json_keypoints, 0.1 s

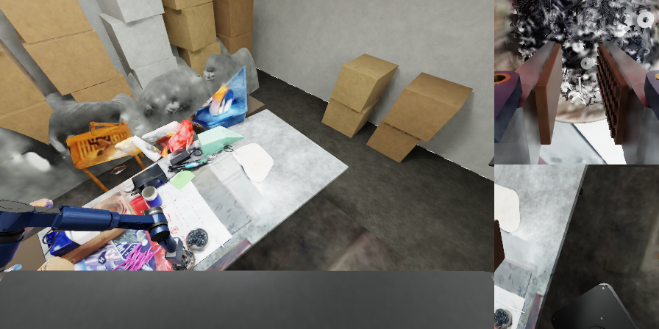R 249 -508 739, 57 -1 -82, -51 -79 -34, 75. L 262 295 48, -1 0 -100, 100 7 -1, 19. Base. Camera 23 1 1049, 63 0 -78, 0 -100 0
{"right": {"points": [181.5, -507.2, 837.6, 273.9, -470.8, 755.1, 224.9, -545.6, 722.2]}, "left": {"points": [263.2, 294.7, 168.1, 281.4, 296.6, 47.9, 242.8, 293.9, 48.3]}, "base": [0.0, 0.0, 0.000]}

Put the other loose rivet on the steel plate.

{"right": {"points": [181.4, -507.3, 837.5, 273.7, -471.0, 754.9, 224.7, -545.7, 722.1]}, "left": {"points": [264.9, 293.5, 165.8, 284.0, 295.3, 45.6, 243.6, 292.8, 46.0]}}
